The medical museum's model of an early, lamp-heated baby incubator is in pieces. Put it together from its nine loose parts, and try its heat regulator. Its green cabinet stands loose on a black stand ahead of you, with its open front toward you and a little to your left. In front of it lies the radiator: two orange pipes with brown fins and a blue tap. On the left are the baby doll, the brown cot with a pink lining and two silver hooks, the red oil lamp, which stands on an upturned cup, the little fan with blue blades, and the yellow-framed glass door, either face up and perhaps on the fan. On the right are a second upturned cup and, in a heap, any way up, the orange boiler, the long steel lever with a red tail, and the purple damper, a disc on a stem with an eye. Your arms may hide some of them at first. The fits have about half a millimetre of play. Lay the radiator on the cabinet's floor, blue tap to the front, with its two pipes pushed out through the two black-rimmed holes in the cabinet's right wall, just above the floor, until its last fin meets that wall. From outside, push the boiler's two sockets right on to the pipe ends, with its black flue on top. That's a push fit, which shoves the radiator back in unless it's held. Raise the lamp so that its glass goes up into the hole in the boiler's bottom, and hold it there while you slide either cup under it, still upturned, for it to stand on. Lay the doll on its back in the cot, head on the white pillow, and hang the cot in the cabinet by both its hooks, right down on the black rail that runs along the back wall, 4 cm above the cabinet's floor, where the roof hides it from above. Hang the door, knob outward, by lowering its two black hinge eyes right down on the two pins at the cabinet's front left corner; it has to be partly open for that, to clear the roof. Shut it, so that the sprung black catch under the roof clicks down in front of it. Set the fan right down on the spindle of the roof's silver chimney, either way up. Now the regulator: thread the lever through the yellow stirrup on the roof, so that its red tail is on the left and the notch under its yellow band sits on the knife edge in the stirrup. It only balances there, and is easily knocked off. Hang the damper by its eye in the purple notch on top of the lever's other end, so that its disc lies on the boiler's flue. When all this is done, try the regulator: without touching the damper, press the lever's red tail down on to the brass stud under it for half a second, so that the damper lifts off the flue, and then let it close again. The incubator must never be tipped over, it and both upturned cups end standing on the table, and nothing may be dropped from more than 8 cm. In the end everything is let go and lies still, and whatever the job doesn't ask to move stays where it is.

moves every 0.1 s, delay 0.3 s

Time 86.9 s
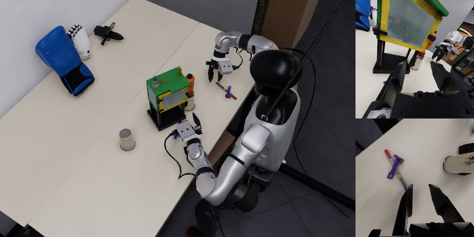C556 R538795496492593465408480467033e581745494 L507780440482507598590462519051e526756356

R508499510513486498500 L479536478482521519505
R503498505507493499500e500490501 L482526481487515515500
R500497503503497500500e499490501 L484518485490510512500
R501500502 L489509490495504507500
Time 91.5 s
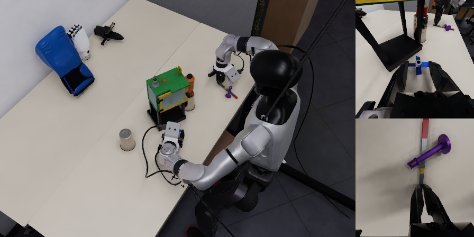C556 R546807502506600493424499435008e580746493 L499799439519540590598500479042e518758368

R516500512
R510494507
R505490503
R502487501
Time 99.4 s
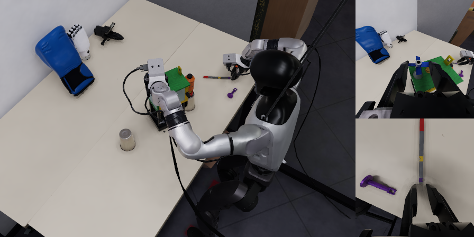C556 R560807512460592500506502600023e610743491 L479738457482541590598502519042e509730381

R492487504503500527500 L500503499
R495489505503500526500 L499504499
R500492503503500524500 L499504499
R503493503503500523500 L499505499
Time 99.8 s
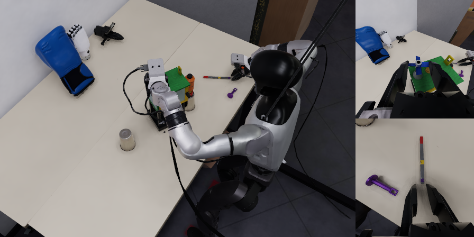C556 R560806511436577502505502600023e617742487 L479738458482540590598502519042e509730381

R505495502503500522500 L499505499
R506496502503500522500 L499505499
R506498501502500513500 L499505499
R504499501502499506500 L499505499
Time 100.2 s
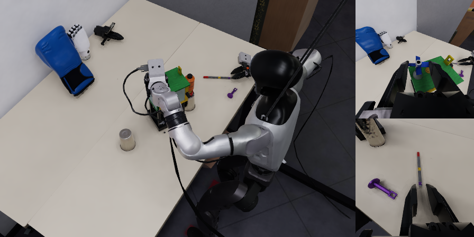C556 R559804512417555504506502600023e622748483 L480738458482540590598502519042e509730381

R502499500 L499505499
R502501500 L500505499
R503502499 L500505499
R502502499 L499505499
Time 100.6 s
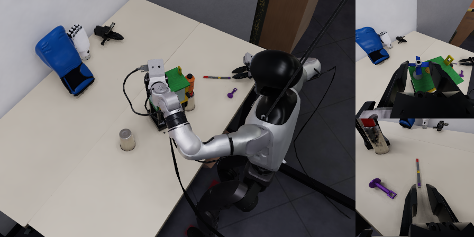C556 R560803512409542504505500600023e623755480 L480738458482539590598502519042e509731381

R502501499 L499505499
R502501499 L499504499
L500504499
L501504500
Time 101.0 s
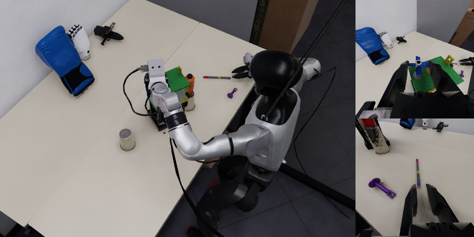C556 R561803513409541504504500600023e623755480 L480738458482539590598502519042e509731380

L501504500
L500504499
R494506499 L500502499
R489512499 L500500499
R485516499 L501499499
R487516499499500497500 L501493500
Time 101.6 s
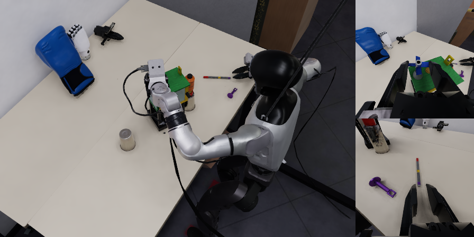C556 R561803512409541504505500600023e623756480 L480738458482539590598502519042e509731381

R492511499500500497500 L500491500
R498507499 L500492500
R500504499 L500493500
R500503499 L500493500
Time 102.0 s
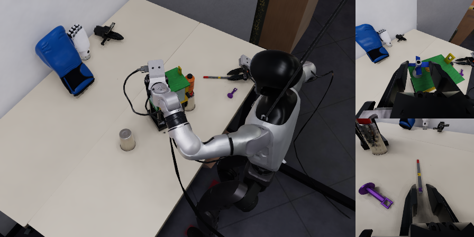C556 R555806512408540504505501600023e620759480 L480740457482542589598501519042e509731381

R500503499 L500494500
R500502499 L500494500
R500502500500499499477 L500495500
R500501500500499500477 L500496500
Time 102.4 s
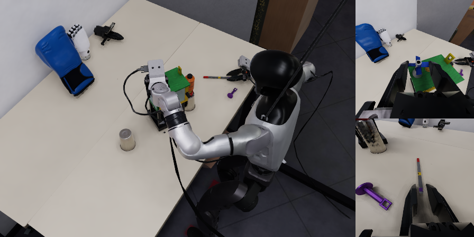C556 R555807512409541505505500600023e619760480 L480740457482542589598501519042e509731381

R500501500500500500489 L499496500
R500500499499500500493 L499495500
R500500499499500500493 L499495500
R500500499499500500493 L499495500
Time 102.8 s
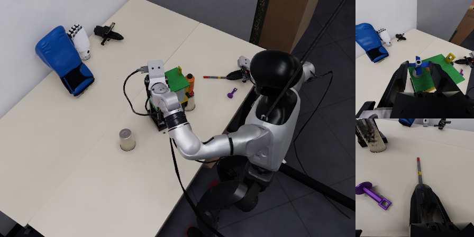C556 R555808512409542504505500600008e619760480 L480740457482542589598501519042e509731381

L499495500
L499494500
R501494500 L500493500
R501490500 L500493500
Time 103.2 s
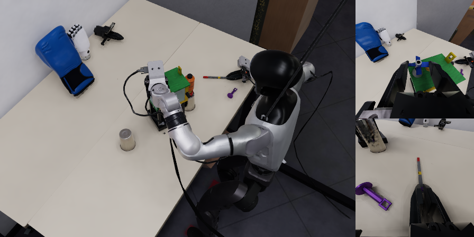C556 R555808512409541504505501600008e619760480 L480741457483542589598501519042e509731381

R499486501 L499493500
R497485503 L499493500
R496485503 L499494500
R497486503 L500494500
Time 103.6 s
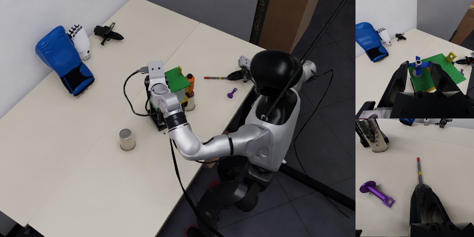C556 R556807511410543503504502600008e620758481 L480741457482542589598501519042e509731381

R497486503 L500495500
R497486504 L499497500
R497489504
R497492504
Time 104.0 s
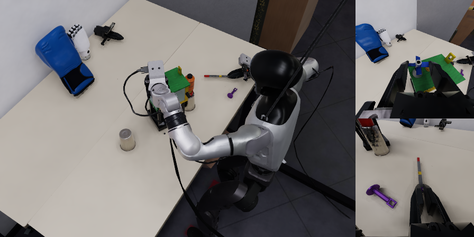C556 R556803511410543503504502600008e621755481 L480740457482541589598501519042e509731381

R498494503
R498495503
R498495503
R498495504
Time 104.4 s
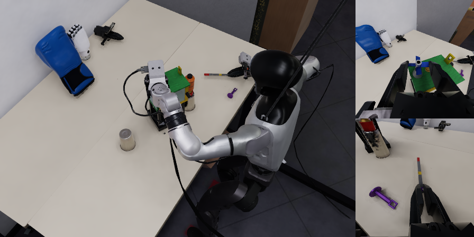C556 R556802511410543503504502600008e622754481 L480740457482541590598501519042e509731380

R498496503
R499497502
R499498501
R499498501
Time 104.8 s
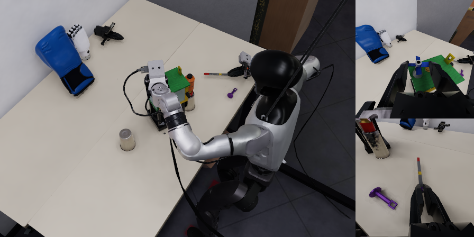C556 R555801512409542503505502600008e622754481 L480740457482540590598501519042e509731380

hold
hold
hold
hold
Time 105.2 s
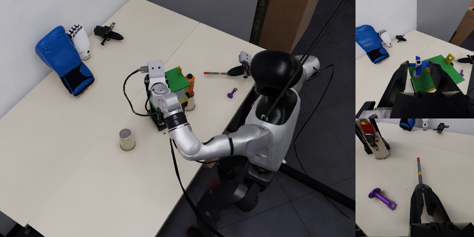C556 R555800512409542504505501600008e622754482 L480740457482540590598501519042e509731380

L501503500
L500505500
L500507500
L499509499
L499510499
L499509500
L499507500
L499505500
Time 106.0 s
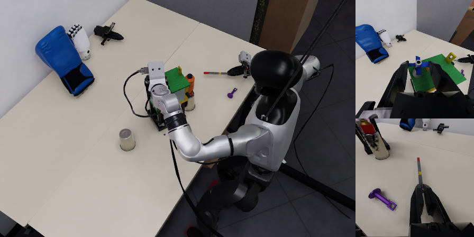C556 R555800512409542504505501600008e622754482 L480741457482540590598501519042e509732380

L499504499499499499519
L499504499499499499519
L499504499499499499517
L501504500
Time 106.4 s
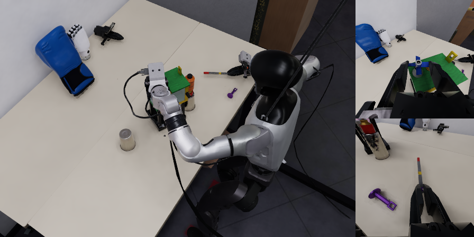C556 R555800512409542504505501600008e622754482 L480742457482540590598501519042e509733380

L501503500
L502502500
L502501501
L501500501
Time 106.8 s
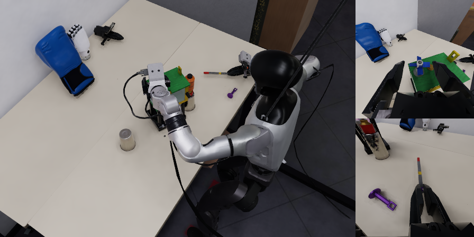C556 R555800512409542504505501600008e622754482 L479743457481540590598501520060e509733380

hold
hold
hold
hold
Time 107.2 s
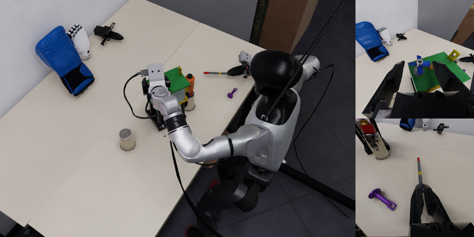C556 R555800512409542504505501600008e622753481 L479743457481541589598501520060e509733379

R495487493513496504493 L503494491
R490474486525492509493 L505490482
R485463479534487512493 L506487475
R482460478536486514493 L507489474
R482459478536487513493 L524499483513503501494
R483459476536487513493 L540509491527504503494
R482456475537488511493 L542505503530504505478
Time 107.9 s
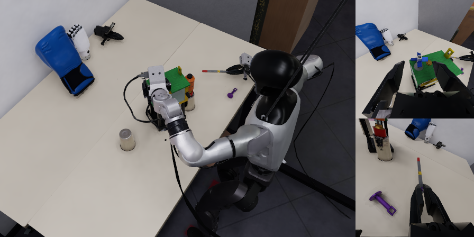C556 R552792508405532507498474596008e624751481 L480740451480541589598502521060e511732374

R480453474537488510493 L534486512527504508481
R478450474538490509493 L519485513519503507472
R478448475538491509493 L512499509513502505481
R478447476538492509493 L507503506509501504472
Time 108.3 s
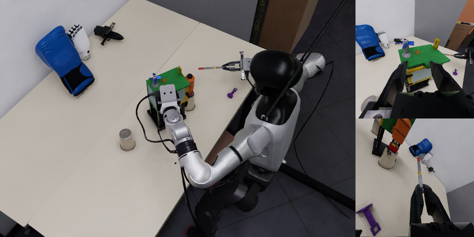C556 R546777501401516503491435575008e625748481 L491747447483521596598497518042e517740362

R478446477538493509493 L506507505507500503481
R477450478535494508493 L505506503505500502493
R477454478533494507493 L504505502503500501500
R479471483521497505493 L502503501
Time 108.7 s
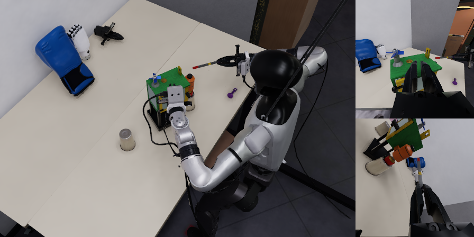C556 R538759492400507496492408538008e625742482 L495745451485503599599498516004e518745361

R482487489510500503493 L502503500
R488500495 L501503500
R492505499e491498505 L501502499
R497505502e497503502 L501503499
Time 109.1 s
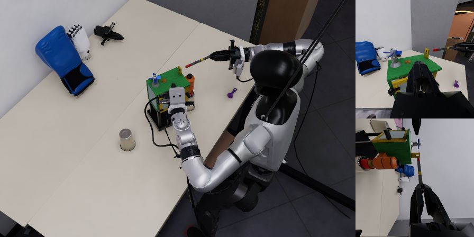C556 R530744483401501488499400504008e621738485 L496746451484499599599499516000e518748362

R499504502 L501502499
R501505503
R500502503
R500501503
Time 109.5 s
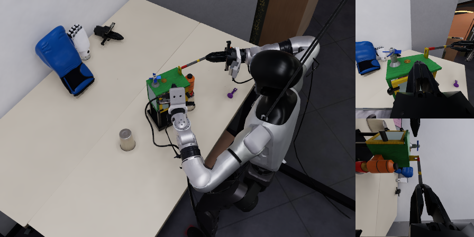C556 R527744482401500489499400503008e617736487 L496746451485499599599499515000e518748362

R500502503
R500501503
hold
hold
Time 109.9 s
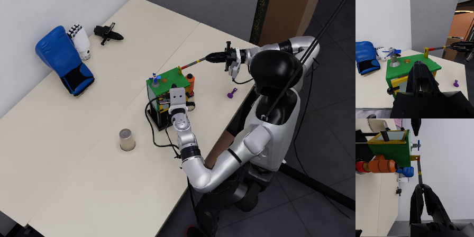C556 R527745482401501490499400504008e617736487 L496746451485499599599499515000e518748362

hold
hold
hold
hold
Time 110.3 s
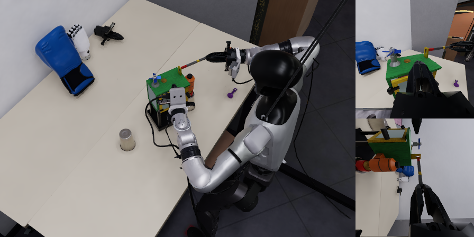C556 R527745483400501491498400504008e617736487 L496746451484500599599499516000e518748362

R500500499500499499493
R499501497499499499493
R499501497
R499502498
R500502498
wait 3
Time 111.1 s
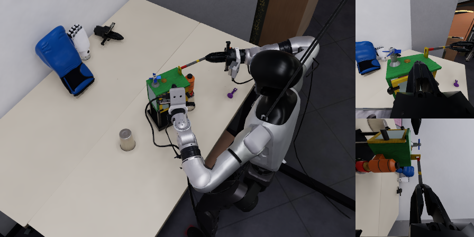C556 R527745482400501490498400505008e617736488 L496746451484500599599499516000e518748362

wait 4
R500501500
R499501500
hold
R498501500
R498500500
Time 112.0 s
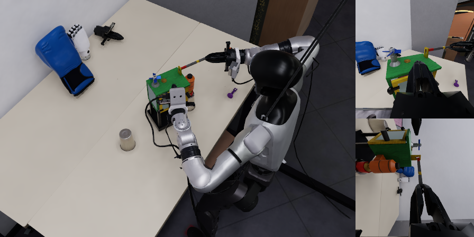C556 R526745482401502490498400505008e617736488 L496746451484500599599499516000e518748362

R498500499
R498500499
R498500499
R498500499
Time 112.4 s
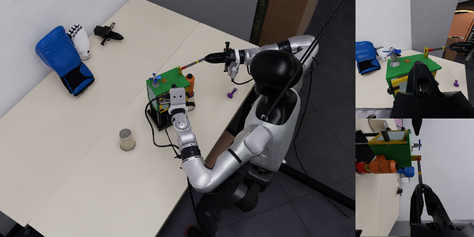C556 R526745482401502490498400505008e616735488 L496746451484500599599499516000e518748362

R498501499
R498500499
hold
hold
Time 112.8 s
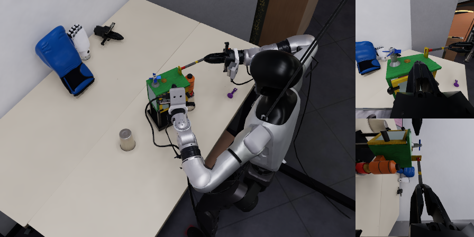C556 R525745481401502490498400505008e615735488 L496746451484500599599499516000e518748362

hold
R494500497
R489500493
R486502492
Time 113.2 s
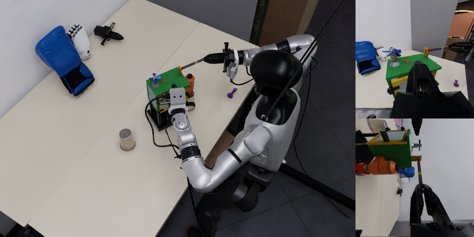C556 R525746481401502490498400505008e615735489 L496746451484500599599499516000e518748362

R486503492
R486502492
R485502491
R485501491
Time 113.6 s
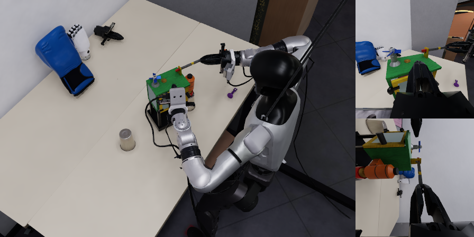C556 R521745479401502490498400506008e611739491 L496746451484500599599499516000e518748362

R486501492
R491501494
R492501495
R493500495
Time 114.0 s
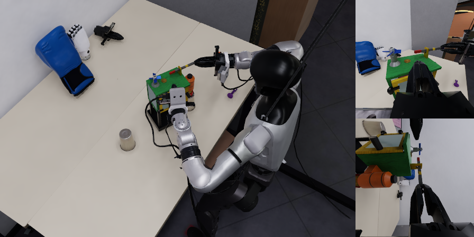C556 R516745476401502490498400507008e605746492 L496746451484500599599499516000e518748362

R492499495
R493499496
R493499496
R493499496
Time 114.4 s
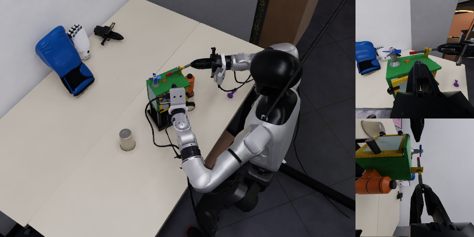C556 R513745474401502490497400507008e601749493 L496746451484500599599499516000e518748362

R494499496
R496499498
R498498499
R499497499
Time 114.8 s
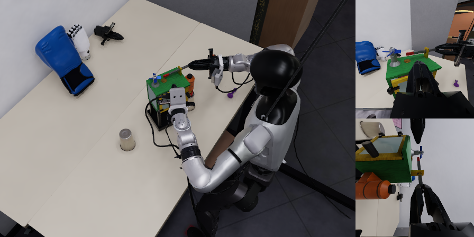C556 R510746473401503490497400507008e598751493 L496746451484500599599499516000e518748362

R499497499
R499497499
R500497499
R500498499
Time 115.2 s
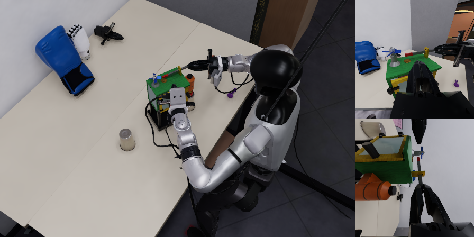C556 R510746473401503490497400506008e597751493 L496746451484500599599499516000e518748362

R500498499
R500498499
hold
hold
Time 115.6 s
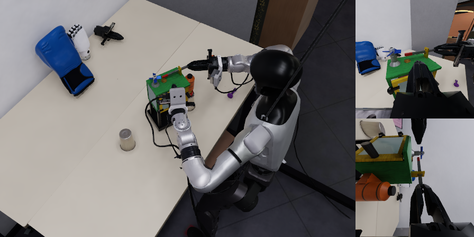C556 R510746473401502490497400506008e597751493 L496746451484500599599499516000e518748362

hold
R500500500
R500501500
R501502501
R501503501
R501503501
R500502501
R500503500500500499514
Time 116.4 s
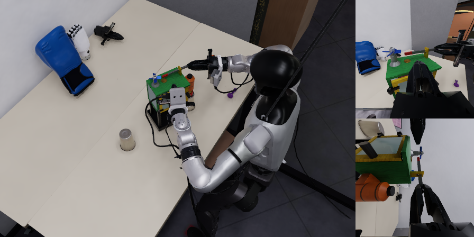C556 R510745473400502490498400506008e597751493 L496746451484500599599499516000e518748362

R500503501500500499508
R500502501500500499505
R500502501
R500502501
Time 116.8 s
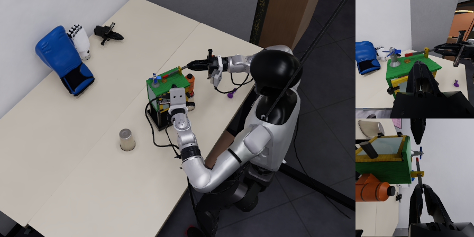C556 R510745473401501490498400506013e597751493 L496746451484500599599499516000e518748362

R500502501
R500502501500501499520
R500502500500500499520
R501501500500500499512
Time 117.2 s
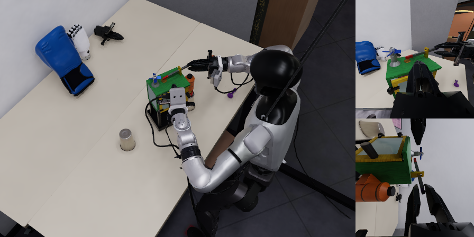C556 R510746472401501490498400505016e597751493 L496746451484500599599499516000e518748362

hold
hold
hold
hold
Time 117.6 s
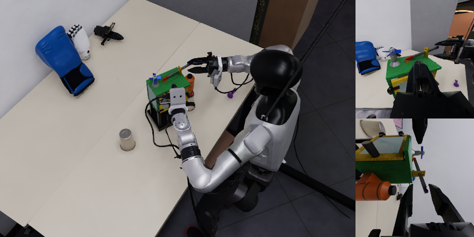C556 R510746473401503490497400505034e598751493 L496746451484500599599499516000e518748362

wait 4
R511499501
R522498502
R529494501
R529489499
R528503504494499491500
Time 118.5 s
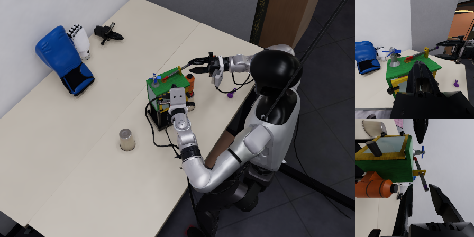C556 R512747474400504491495400505034e600749493 L496746451484500599599499516000e518748362

R527518510490500478500
R525525513486500471500
R522520514486500472500
R523518517488500473500
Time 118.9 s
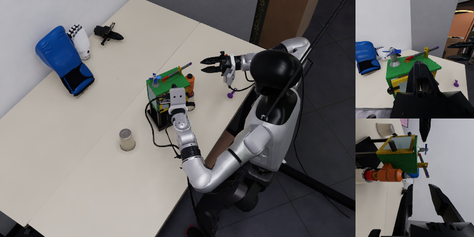C556 R524751476402515492484402508034e612739490 L496746451484500599599499516000e518748362

R528530519489502468500
R534538518490504466500
R537541516490506465500
R538542515491508464500
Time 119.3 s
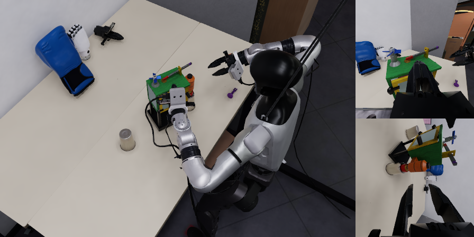C556 R533762481414550487448418523034e618734487 L496746451484500599599499516000e518748362

R538543515492510464500
R536543514492513464500
R536543514492515463500
R531537513493516467495
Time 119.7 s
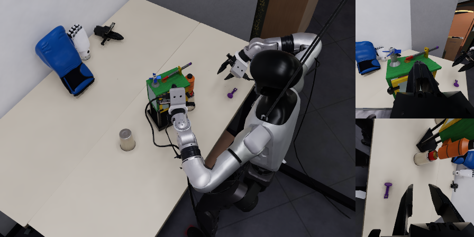C556 R544776486442580485421449534034e616730487 L496746451484500599599499516000e518748362

R526531512494516473495
R516521509495513482500
R510513509497510488500
R502504508499506495500
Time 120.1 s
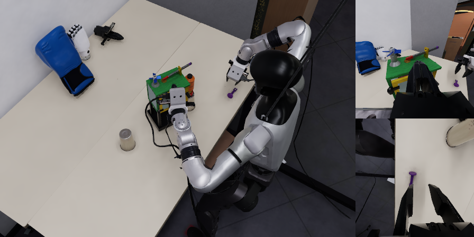C556 R556790489480597485412489546032e603719488 L496746451484500599599499516000e518748362

R498499507501503499500
R498498506
R500500505
R501501505
